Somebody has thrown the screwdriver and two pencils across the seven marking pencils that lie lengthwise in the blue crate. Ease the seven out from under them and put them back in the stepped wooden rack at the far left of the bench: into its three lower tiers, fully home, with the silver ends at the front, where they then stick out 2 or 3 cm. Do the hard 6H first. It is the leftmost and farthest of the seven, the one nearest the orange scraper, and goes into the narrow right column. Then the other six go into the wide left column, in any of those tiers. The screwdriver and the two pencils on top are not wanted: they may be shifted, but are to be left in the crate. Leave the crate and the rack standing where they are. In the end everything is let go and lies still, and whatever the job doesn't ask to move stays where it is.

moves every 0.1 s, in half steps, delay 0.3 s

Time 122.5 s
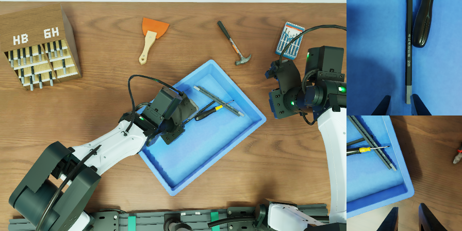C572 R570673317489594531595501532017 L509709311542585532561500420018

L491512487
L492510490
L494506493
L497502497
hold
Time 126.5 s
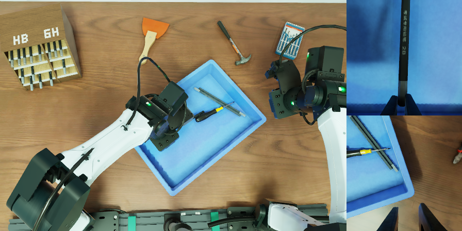C572 R570673317489594531595501532017 L497703298514599508561498421007

L461436474521506472494
L471434487523498469494
L473442496520490470494
L455468506513476482494
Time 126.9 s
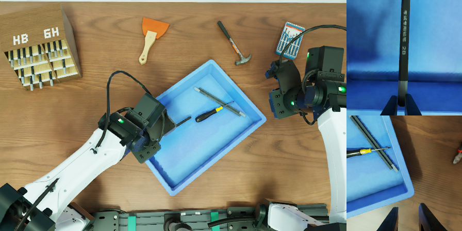C572 R570673317489594531595501532017 L486699291517597514562500422007

L437486513507464490494
L429494516502456495494
L425498514502452496494
L423498515502450496494
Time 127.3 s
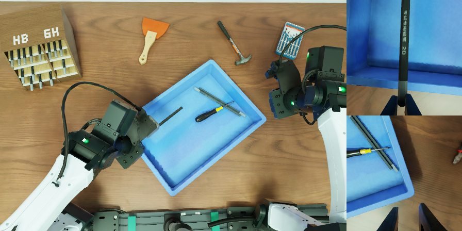C572 R570673317489594531595501532017 L478691290526593527569501428007

L418500515502450496494
L417500517503450499494
L420500516503450499494
L418504515502450501494
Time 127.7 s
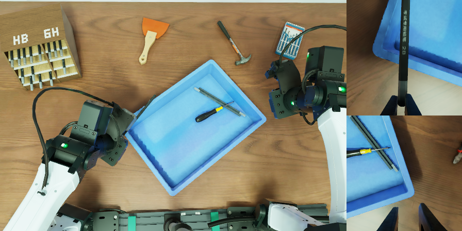C572 R570673317489594531595501532017 L466691293520592533585500448007

L416508515500448500494
L416506515502448501494
L417504519504448500494
L416496525506450501494
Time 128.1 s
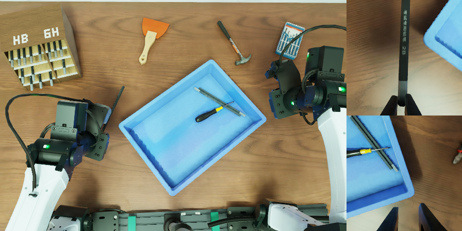C572 R570673317489594531595501532017 L453693294511593536596499473007

L414488529508450502494
L413486526508450502494
L412484528510450502494
L429480529510462502494
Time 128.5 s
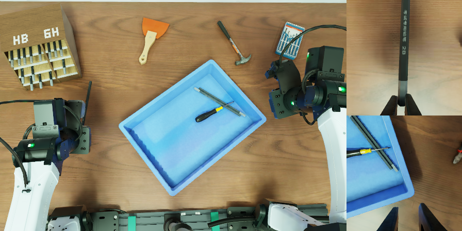C572 R570673317489594531595501532017 L440694297501593538600499501007

L445476530509474504494
L457470536512488503494
L462468540514496504494
L464468541512500503494
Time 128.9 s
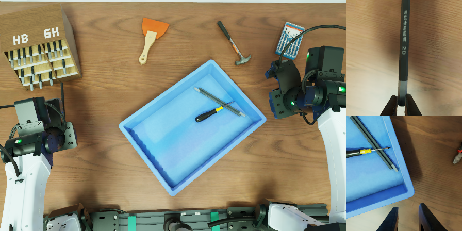C572 R570673317489594531595501532017 L429696298492593536597499524007

L466470541512502503494
L466470541512504503494
L468470540512506503494
L474470537512506503494
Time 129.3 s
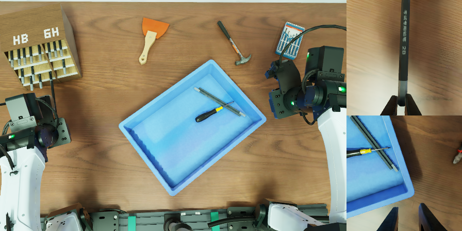C572 R570673317489594531595501532017 L424696300490593535596500529007

L477468536512506503494
L475468535512504503494
L473470536512504503494
L479472532512504503494
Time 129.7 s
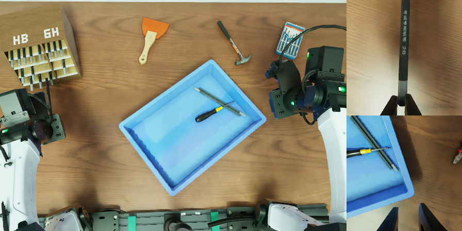C572 R570673317489594531595501532017 L421696302489593535596500529007

L480476528510504502494
L481480527508502502494
L482484525508502502494
L484482526508502502494
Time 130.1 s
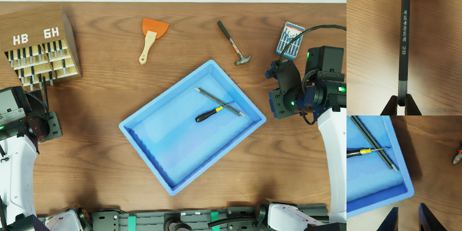C572 R570673317489594531595501532017 L419696303489593535596500529007

L484478526510502502494
L487476525510504502494
L487472525512504503494
L487472525512504503494
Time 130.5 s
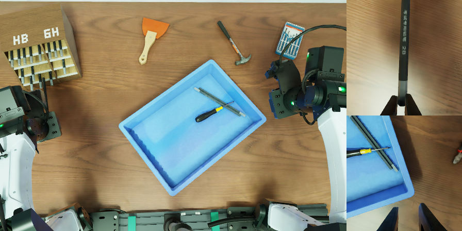C572 R570673317489594531595501532017 L418698303489594533595500530007

L488472525512502503494
L490478522510502502494
L496486514506502501494
L498494505
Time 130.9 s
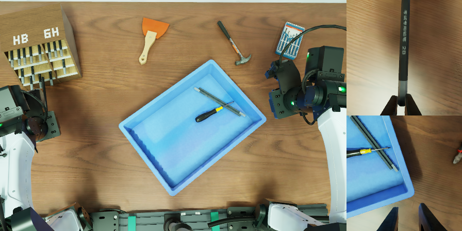C572 R570673317489594531595501532017 L417697304489593534596501529007

hold
hold
hold
hold
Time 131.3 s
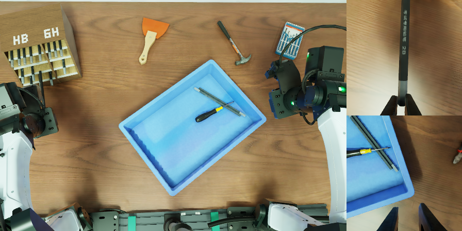C572 R570673317489594531595501532017 L416695306489592538596500529007

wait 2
L498502505498498499494
L497504512496494500494
L495512515494494499494
L495518515492494498494
L494514519492496498494
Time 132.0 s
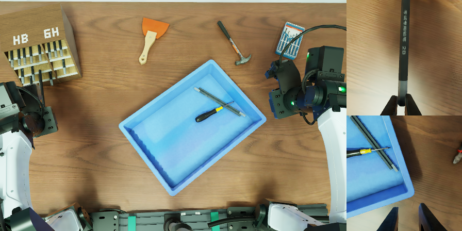C572 R570673317489594531595501532017 L416694307489592538596500528007

L493508525494496499494
L492506536
L492508542499498502494
L490512550
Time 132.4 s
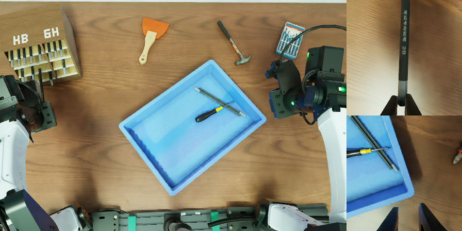C572 R570673317489594531595501532017 L414696310490593535595499530007

L488514554501496503494
L487516558501496503494
L487518558500496504494
L486518560
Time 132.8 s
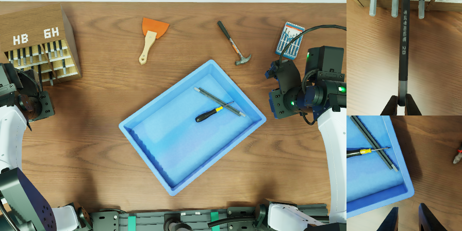C572 R570673317489594531595501532017 L412697319490593536596499529007

L487518558
L485516557
L485514557
L489512548
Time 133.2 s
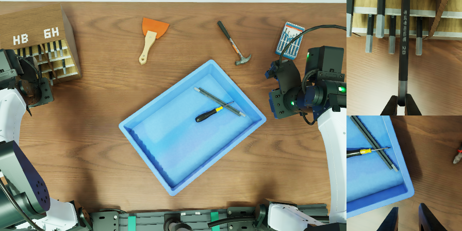C572 R570673317489594531595501532017 L409699330490592538596499529007

L492514536495496502494
L497514521495496502494
L500514513493496501494
L503514503494498499494
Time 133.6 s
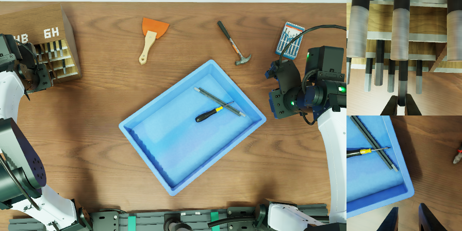C572 R570673317489594531595501532017 L405700340489591540596499529007

L502512501
L502510501497500501514
L504508502497500501511
L504508502497500501508
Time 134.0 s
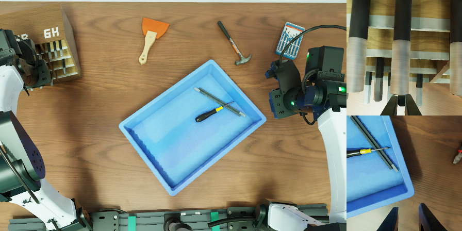C572 R570673317489594531595501532017 L405700342489592539596499529007

L506510501
L507512499
L503510497
L506506487
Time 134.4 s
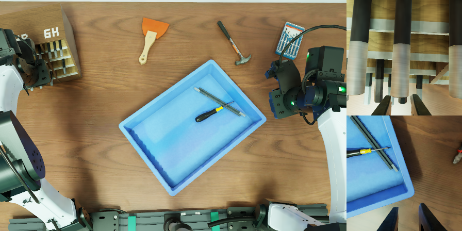C572 R570673317489594531595501532017 L405700343489591539596499529018

L510502478
L516492459
L521484439
L519470443
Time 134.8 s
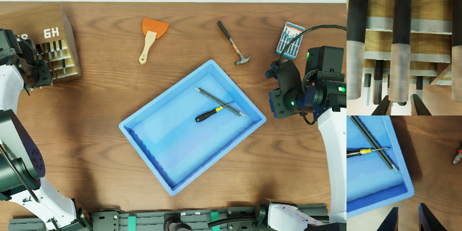C572 R570673317489594531595501532017 L405701343489592539596499529018

L515468452
L514480456
L514490456499500502500
L514488456502500501500
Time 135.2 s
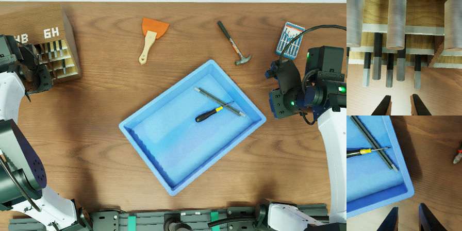C572 R570673317489594531595501532017 L407699338489592539596499529018

L512484455505500502500
L513472457521500507500
L512466455534502511500
L508464458534502511500
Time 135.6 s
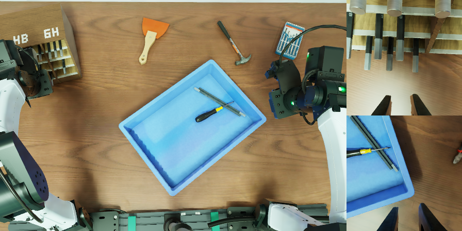C572 R570673317489594531595501532017 L409697333489591540596499529018

L504468467529502509500
L505488476516502503500
L506504477
L507510479
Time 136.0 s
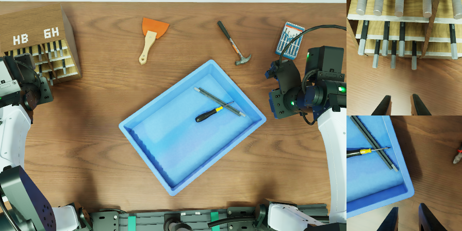C572 R570673317489594531595501532017 L409690330482580557596501529018

L506508481
L504506482
L504502486
L502500492
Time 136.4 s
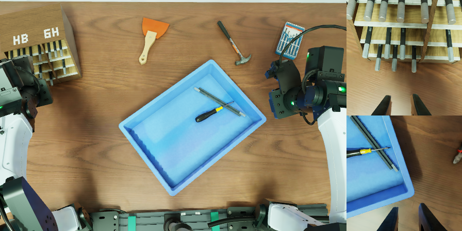C572 R570673317489594531595501532017 L409689329481577561596501529018

L502500496
L501502498
hold
hold
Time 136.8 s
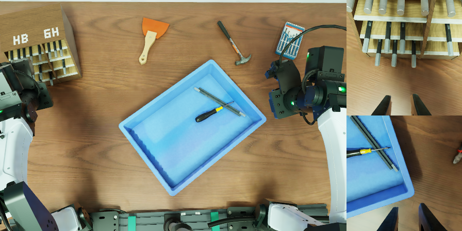C572 R570673317489594531595501532017 L410689327482577561596500528018

hold
hold
hold
hold
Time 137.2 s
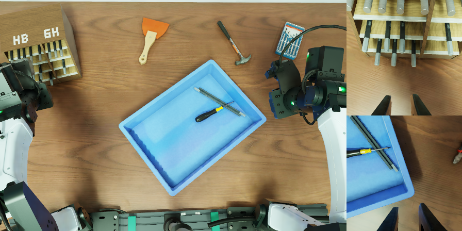C572 R570673317489594531595501532017 L410689327482577561596500528018

hold
hold
hold
hold
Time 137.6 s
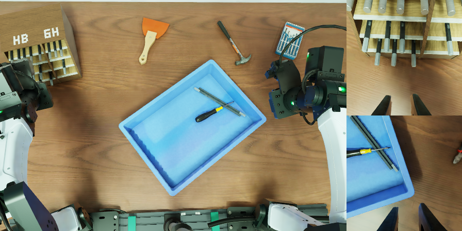C572 R570673317489594531595501532017 L410689327482577561596500528018

hold
hold
hold
hold
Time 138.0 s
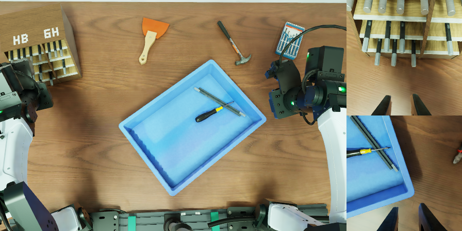C572 R570673317489594531595501532017 L410689327482577561596500528018

done
